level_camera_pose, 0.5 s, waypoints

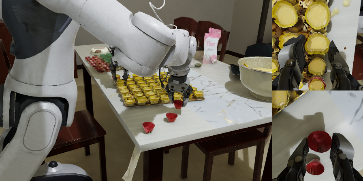R 163 405 897, 10 94 32, 95 0 -30, 39. L -77 403 1152, 9 94 -33, -96 -1 -28, 36. Camera 450, 0 37 93, 100 0 0
R541601474510594532595500470039 L481601538509594467404499472036

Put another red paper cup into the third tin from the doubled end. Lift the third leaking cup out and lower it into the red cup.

R533594483507594533598500479035 L483595543509594467404500472033
